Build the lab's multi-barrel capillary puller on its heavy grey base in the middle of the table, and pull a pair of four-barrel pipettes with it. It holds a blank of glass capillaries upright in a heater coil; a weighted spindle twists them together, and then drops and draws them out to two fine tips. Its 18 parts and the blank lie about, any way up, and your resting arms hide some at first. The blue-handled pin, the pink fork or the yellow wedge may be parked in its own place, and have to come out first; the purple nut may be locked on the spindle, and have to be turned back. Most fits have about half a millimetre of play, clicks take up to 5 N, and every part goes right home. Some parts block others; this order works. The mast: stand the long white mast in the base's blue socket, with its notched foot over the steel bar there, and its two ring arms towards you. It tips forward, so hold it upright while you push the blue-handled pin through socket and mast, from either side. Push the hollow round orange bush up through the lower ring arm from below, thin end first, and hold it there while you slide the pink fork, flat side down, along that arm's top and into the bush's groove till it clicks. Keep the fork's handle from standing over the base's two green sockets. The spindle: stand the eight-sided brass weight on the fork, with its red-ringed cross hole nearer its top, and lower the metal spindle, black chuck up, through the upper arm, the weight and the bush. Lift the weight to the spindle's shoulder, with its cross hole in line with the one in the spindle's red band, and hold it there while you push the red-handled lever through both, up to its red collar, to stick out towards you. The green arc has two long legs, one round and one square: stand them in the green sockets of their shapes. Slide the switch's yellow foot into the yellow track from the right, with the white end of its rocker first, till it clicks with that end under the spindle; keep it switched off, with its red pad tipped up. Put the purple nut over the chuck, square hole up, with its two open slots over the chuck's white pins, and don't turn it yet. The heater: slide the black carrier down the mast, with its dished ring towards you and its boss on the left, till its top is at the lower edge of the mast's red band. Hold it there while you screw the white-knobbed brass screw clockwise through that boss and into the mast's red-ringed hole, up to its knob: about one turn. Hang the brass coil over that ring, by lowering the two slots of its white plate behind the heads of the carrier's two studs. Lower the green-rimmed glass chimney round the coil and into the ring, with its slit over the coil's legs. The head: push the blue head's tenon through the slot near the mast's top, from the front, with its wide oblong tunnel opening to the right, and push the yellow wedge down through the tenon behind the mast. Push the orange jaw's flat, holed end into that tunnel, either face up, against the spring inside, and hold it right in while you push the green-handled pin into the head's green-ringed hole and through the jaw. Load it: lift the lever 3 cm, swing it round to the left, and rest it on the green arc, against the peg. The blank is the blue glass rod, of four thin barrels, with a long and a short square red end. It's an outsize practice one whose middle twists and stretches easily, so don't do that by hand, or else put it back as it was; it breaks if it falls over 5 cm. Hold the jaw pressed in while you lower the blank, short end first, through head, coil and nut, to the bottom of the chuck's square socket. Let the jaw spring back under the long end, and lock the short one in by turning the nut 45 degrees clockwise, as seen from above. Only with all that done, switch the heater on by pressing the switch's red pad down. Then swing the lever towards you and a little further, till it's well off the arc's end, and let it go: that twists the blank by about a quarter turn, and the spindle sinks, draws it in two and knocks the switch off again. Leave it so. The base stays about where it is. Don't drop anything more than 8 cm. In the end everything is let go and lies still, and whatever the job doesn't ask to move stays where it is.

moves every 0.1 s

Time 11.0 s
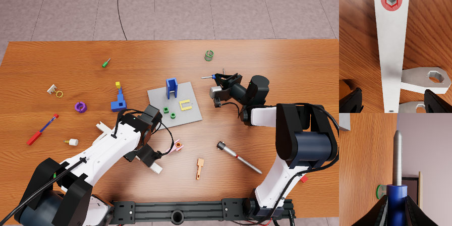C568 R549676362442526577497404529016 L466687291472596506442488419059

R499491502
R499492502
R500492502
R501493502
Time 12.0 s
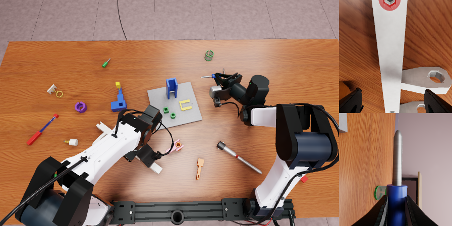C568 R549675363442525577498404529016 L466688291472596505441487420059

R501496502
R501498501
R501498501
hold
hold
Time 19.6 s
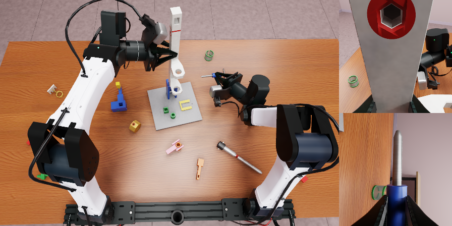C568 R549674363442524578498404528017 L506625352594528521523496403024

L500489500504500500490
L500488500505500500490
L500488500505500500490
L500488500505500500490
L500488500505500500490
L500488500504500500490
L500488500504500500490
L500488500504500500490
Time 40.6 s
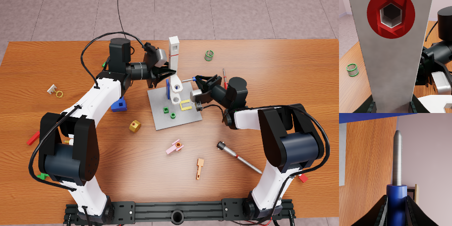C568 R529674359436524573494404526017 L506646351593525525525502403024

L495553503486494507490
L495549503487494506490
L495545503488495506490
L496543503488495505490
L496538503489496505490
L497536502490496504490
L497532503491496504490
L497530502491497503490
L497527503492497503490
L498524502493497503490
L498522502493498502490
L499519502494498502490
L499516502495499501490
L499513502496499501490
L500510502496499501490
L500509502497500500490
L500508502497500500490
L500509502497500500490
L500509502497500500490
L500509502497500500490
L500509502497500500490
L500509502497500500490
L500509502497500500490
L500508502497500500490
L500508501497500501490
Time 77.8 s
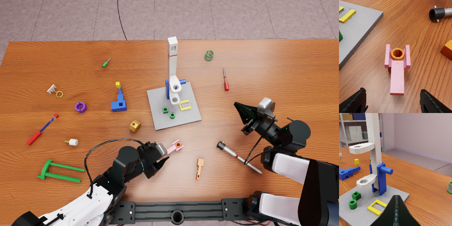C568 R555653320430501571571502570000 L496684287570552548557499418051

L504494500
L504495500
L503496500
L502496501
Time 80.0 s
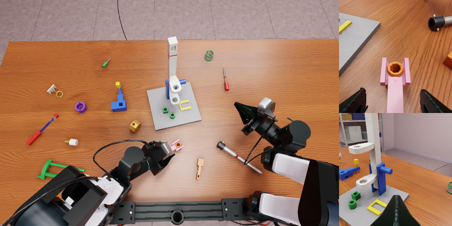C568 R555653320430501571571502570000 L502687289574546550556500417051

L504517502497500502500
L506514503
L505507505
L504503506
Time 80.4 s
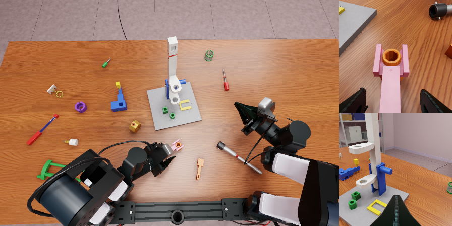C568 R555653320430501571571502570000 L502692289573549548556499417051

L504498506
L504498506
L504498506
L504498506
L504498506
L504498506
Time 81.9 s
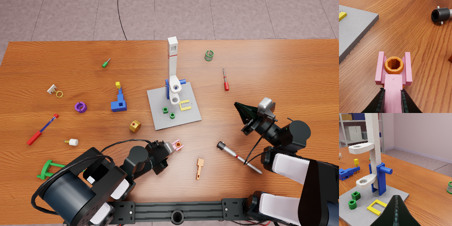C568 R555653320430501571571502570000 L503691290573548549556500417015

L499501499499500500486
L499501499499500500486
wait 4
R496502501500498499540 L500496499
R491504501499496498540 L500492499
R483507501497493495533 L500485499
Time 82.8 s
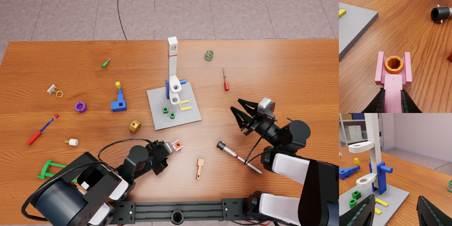C568 R555655320429504571571505571043 L503691290572550548556498417015

R476508501497490492511 L501480501
R468501500502485488505 L503473503504500498490
R465497499506483485500 L505469506505500497490
R462496492507480484500 L505463511505500496490
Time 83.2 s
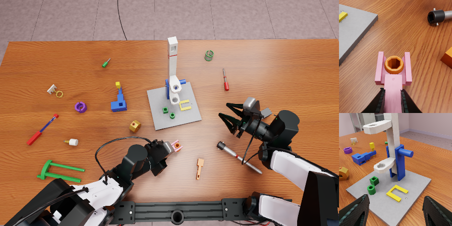C568 R545661317421518559561510579050 L502686289571552547556497417015

R460494487509478484500 L506460516505500496490
R461490481511477485500 L507448523506500496490
R462488477512476486500 L505439530506500495490
R467486476512477488500 L508432529508502494490
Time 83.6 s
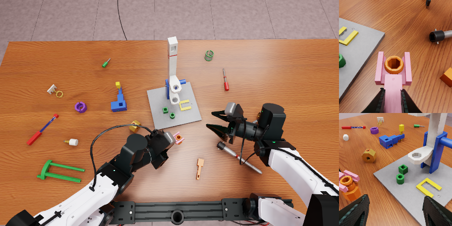C568 R534664308413531538543508590050 L503673295571552548558496419015

R471484477513478491500 L510432524509504493490
R478483482512481493500 L515445515509505494490
R482484485511484495500 L517455509508506494490
R487484494511489498500 L513472505506504496490
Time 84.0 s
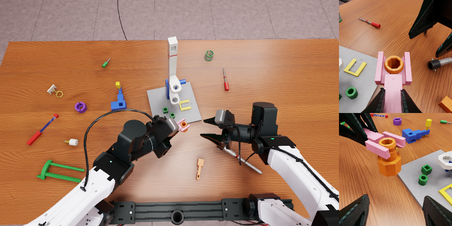C568 R528663300410537525528502596050 L507658300575545549556498417015

R491485499510492500500 L508483502504503498490
R493487501507495501500 L506490500503503499490
R494488501505495501500 L505491500503503499490
R494488501504496501500 L505491500503503499490
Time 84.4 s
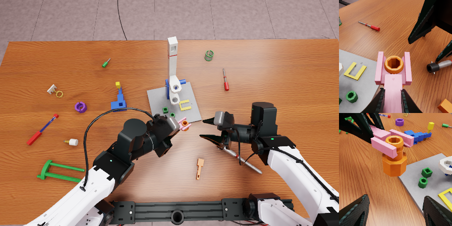C568 R528662300410537524526498597050 L507657300575544549555498417015

R494488502504496501500 L505491500503502499490
R494488502504496501500 L505491501503502499490
R494488502504496501500 L505491501503502499490
R494488502504496501500 L504491501503502499490
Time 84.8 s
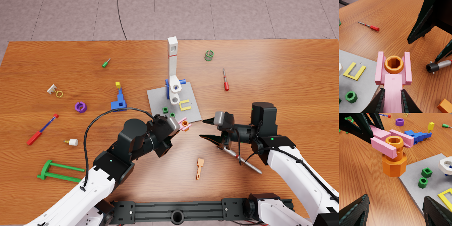C568 R528662300410537524525498597050 L508657300575544549555498417015

R494488502503496501500 L504491501503502499490
R494488502503496501500 L504491501503502499490
R494488502503496502500 L504491501503502499490
R494489502503496502500 L504491501503502499490
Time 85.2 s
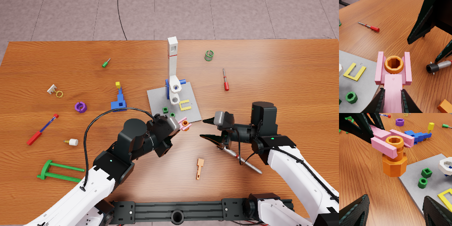C568 R528662300410537524525498597050 L508657300576544549555498416015

R494489501503496502500 L504492501503502499490
R494489501503496502500 L503494500
R494489501503496502500 L502497499
R494489501503496502500 L502497500
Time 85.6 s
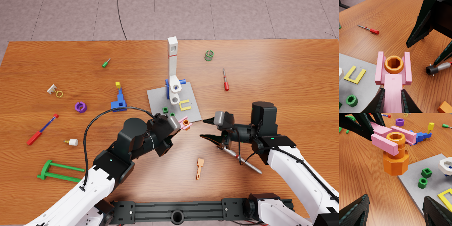C568 R528662300410537524525498597050 L508656300576543549554499416015

R494489501503496502500 L502497500
R494490501503497501500 L502497500
R496494500502497501500 L502497500
R498497499 L502497500
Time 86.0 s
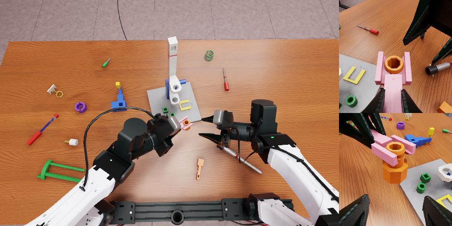C568 R526660301410536523523495597050 L508655300576543548554499416015

R498498499 L501498500
R499498499
R499499499
R499499499
R492502501498497501500
R486505503498495502500
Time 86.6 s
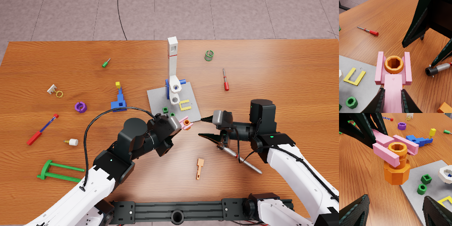C568 R525660301409536522521494598050 L509655300577542548554499416015

R481508505497495502500
R480509504496495502500
R481508503495497501500
R483507504496499500500
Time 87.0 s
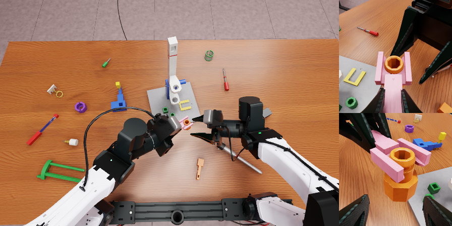C568 R519663301407534515514495599050 L509655300577542548554499416015

R485506505497501500500
R486508506496503499500
R492509504495503499500
R497510502494504498500
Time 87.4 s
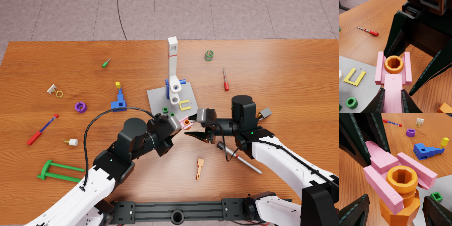C568 R514663303407533514513495599050 L509655300577542548554499416015

R501508502495503498500
R501508501496503498500
R501507501497502498500
R501507501497502498500
R501507501497502499500
R501507501497502499500
R501507501497502498500
R501507500497502498500
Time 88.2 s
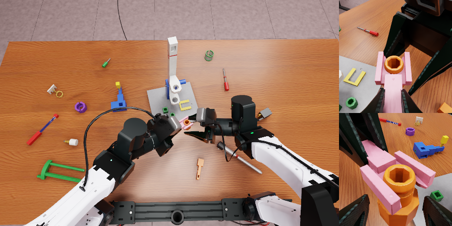C568 R514663303407533515514496599050 L509655300577542548554500416015

R501507501498502499500
R501507501498502499500
R501507500497502498500
R501508499497502498500
R501508500497502498500
R501508500497502498500
R501507500497502498500
R501507500497502498500
R501507500497502498500
R501507500497502499500
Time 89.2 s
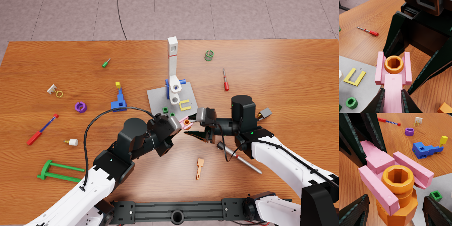C568 R514663303407533515515495599050 L509655300577542548554500416015

R501507500497502499500
R501507499497501499500
R501507499498501499500
R501507499
R501507499
R501507499
R501507499
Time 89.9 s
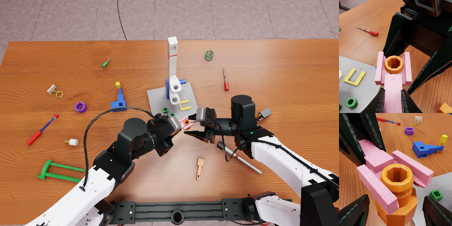C568 R514663303407534515515496599050 L509655300577542548554500416015

R501506499
R501505499
R501505498
R501504498
R501504498
R501504498
R501504498
R501504498
R501504498
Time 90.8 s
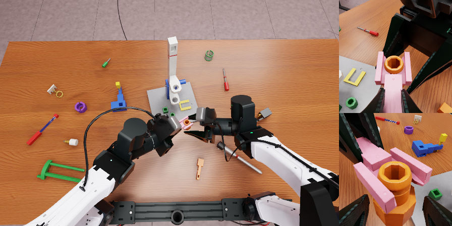C568 R514664303407534516515497599050 L509655300577542548554500416015

R501504498
R501502498
hold
hold
hold
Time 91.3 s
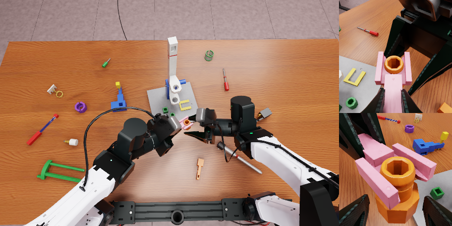C568 R514665303407534516516497599050 L509655300577542548554500416015

R500500500499501500460
R500500500500500500460
R500500500500500500471
R500499500500500500471
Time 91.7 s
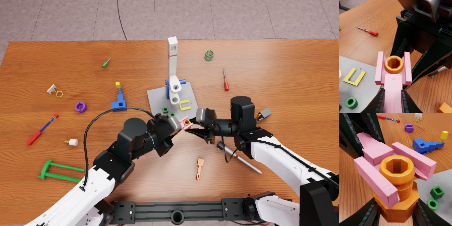C568 R514665303408535516516497599030 L509655300577542548553499416015

R500499500500500500471
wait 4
R502500502500501499490 L499502500
R503500505500503499490 L498504500499499501490
R505500507500504498490 L497505499
R507500510500505498490 L496506499498499502490
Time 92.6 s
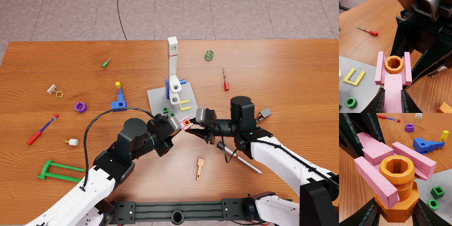C568 R514665303408535515516498599030 L509655300577542548553499415015

R507500510501505498490 L494507499498499502490
R508499512501505498490 L494507499498498502490
R509499511501505498490 L493506497
R510498512501504499490 L492505497
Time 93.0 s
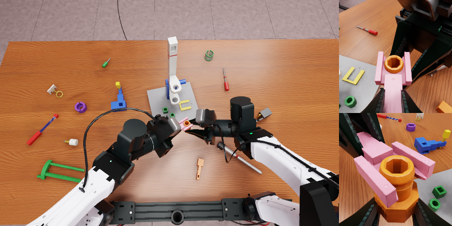C568 R515665302408535515515498599030 L508656299577542548553499415015

R511497512501504499490 L491504497499499501490
R510496512502502500490 L492501497
R506494509 L492499498500500500490
R505492509504498501490 L492497499
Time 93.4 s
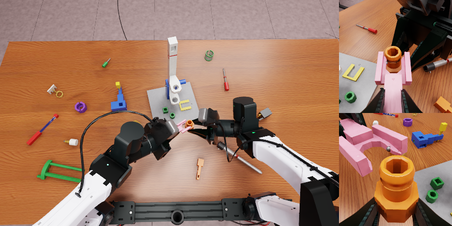C568 R517667303409537516518501598030 L507655298577542548553500415015

R504489508504497502490 L493499499501500500490
R503487508505497503490 L493502500
R501486507505497503490 L493504501
R500487507505497503490 L494504502
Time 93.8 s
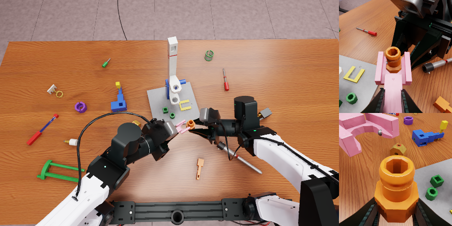C568 R518667303409538515517501598030 L506654297578541548552501415015

R500487508505498503490 L495504502
R500488508504498503490 L495504503
R500488507504498503490 L495504503
R500488507504498503490 L495504503
R500488507504499503490 L495504503
R500488508504499503490 L495504503
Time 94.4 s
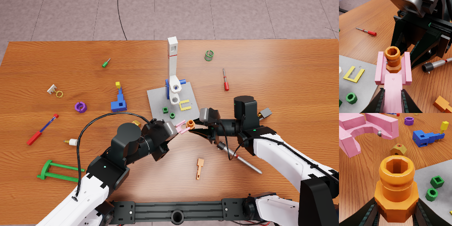C568 R518667303409538515517501599030 L506654297578541548552501415015

R501488507504499503490 L495504503
R501488507504499503490 L497503502
R500488507504499503490 L498502501
R500488507504499503490 L499502501
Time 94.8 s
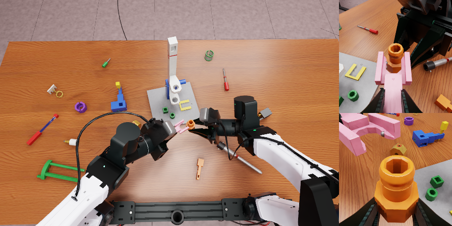C568 R518667303409538515517501599030 L505655297577542548553500415015

R500488507504499503490 L499502501
R500488507504499503490
R500488507504499503490
R500489506503499502490
R500492505502499502490
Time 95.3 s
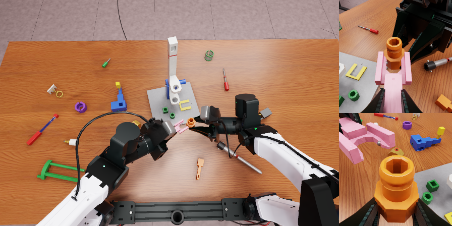C568 R518665305408535516516498599030 L505655297577542548553500415015

R500496502
hold
hold
hold
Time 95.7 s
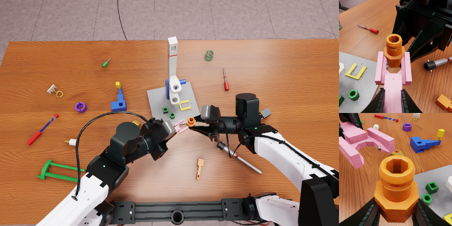C568 R518664305407535515516498599030 L505655298577542548553500415015

hold
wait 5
R502506505500503499490 L497508495495500503490
R503512509500506499490 L494517491490501506490
R507523515499511498490 L489525482484502510490
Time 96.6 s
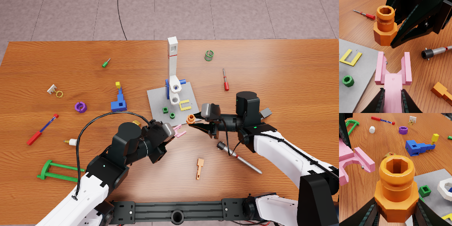C568 R518663309407532519517492598030 L502662294574552543553494416015

R511535517494517498490 L486527477480503512490
R516545516490523498490 L485518477480505514490
R520547515487527500490 L485506481482508515490
R522541512486528502490 L492483512494516511490
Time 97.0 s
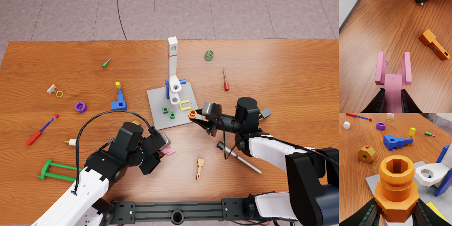C568 R521671316411529536534488593030 L494674283560578517553477418015

R523536509486528504490 L498467540504523508490
R520529506487524505490 L500459564512529502490
R517527505487521505490 L499461570516534499490
R507528507488516503490 L492469572517535495490
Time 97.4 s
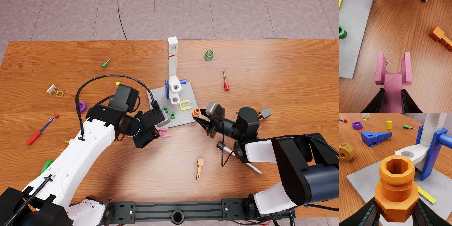C568 R525676320418525551552495585030 L490666301557582502535478409015

R498530509490512501490 L488475571518536492490
R489532511492509500490 L483482568519533488490
R481528514494506500490 L481487564521531486490
R479525519496506500490 L477493559521528484490
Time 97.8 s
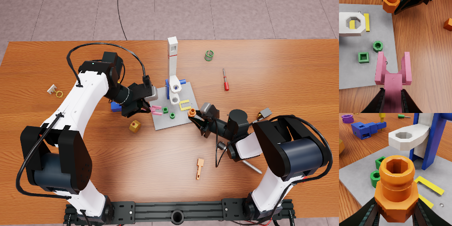C568 R520686323420528553556500583030 L482664322563577492507484402015

R479524520498506500490 L475497557522526483490
R481523518498506500490 L489508548518520479490
R482522515497505499490 L505516540515515475490
R489514510498505499490 L521517527508510475490
